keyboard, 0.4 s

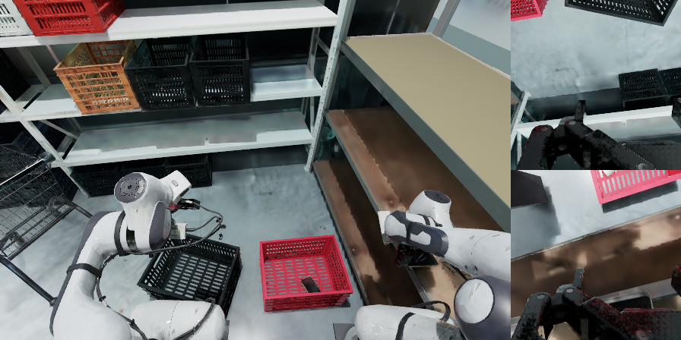R 543 933 416, -1 100 -6, 20 6 98, 88. L -267 696 480, 1 89 46, -100 -1 4, 87. Camera 1607, -1 73 68, 100 1 0

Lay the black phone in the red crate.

R> d47 r11 s7 i2 q8 j2
